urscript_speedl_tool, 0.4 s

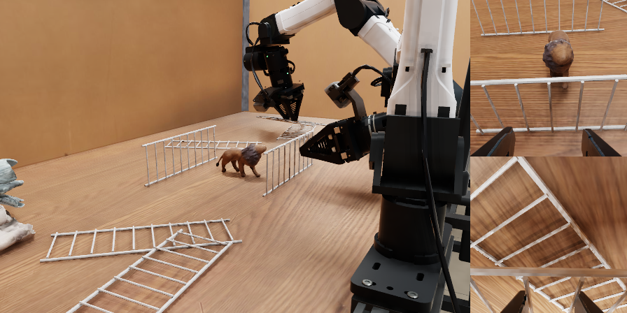R 155 188 1206, 28 95 14, -57 5 82, 27. L 132 170 733, -82 35 46, 51 6 86, 41. Camera 243, 0 24 97, 100 0 0

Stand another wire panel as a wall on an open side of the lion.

speedl(in_tool([0.059, -0.035, -0.028, 0.08, 0.45, -0.14]), a=5) # right
rq_move(215) # right
speedl(in_tool([0.037, -0.100, -0.011, -0.01, -0.45, -0.05]), a=5) # left
rq_move(138) # left
